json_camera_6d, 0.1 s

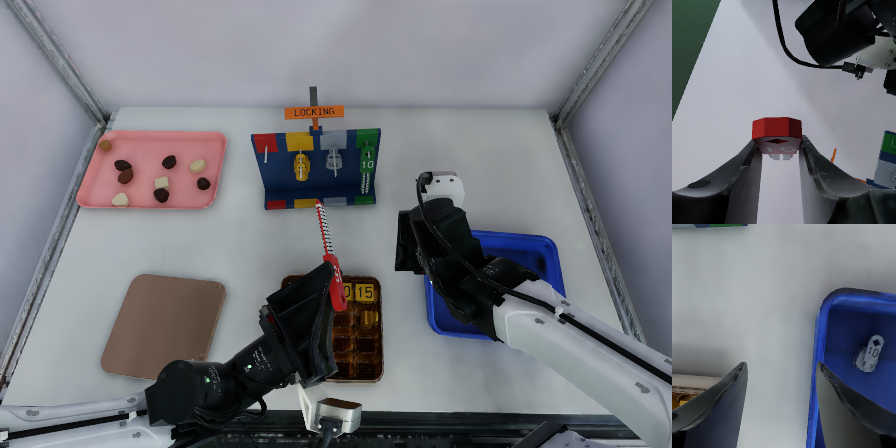R 143 35 686, -4 -36 93, 100 -3 3, 45. L -4 65 453, 80 -59 -10, 31 27 91, 26. Camera 737, 0 -49 -87
{"right": {"position": [0.143, 0.035, 0.686], "rotation": [-0.015, -0.934, -0.358, 0.999, -0.028, 0.033], "gripper": 0.045}, "left": {"position": [-0.004, 0.065, 0.453], "rotation": [0.508, 0.764, -0.399, 0.308, 0.271, 0.912], "gripper": 0.026}}

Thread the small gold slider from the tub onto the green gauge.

{"right": {"position": [0.180, 0.068, 0.682], "rotation": [-0.066, -0.983, -0.172, 0.997, -0.072, 0.032], "gripper": 0.045}, "left": {"position": [-0.007, 0.053, 0.464], "rotation": [0.571, 0.636, -0.519, 0.383, 0.352, 0.854], "gripper": 0.000}}
